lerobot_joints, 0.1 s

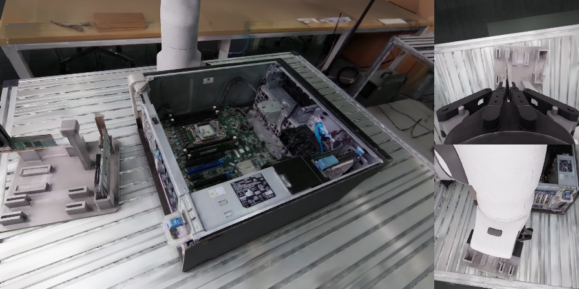R joints -78 5 65 -131 -7 133 9, 508 -120 214, 1 0 -100, -89 -46 -1, 2. Camera 669 199 492, -66 -1 -75, -19 97 15
{"j1.pos": -77.5, "j2.pos": 5.5, "j3.pos": 64.6, "j4.pos": -130.6, "j5.pos": -6.8, "j6.pos": 133.4, "j7.pos": 9.3, "grip.pos": 3}

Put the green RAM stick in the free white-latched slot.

{"j1.pos": -79.8, "j2.pos": -6.4, "j3.pos": 67.1, "j4.pos": -131.6, "j5.pos": 7.5, "j6.pos": 129.1, "j7.pos": -0.9, "grip.pos": 0}
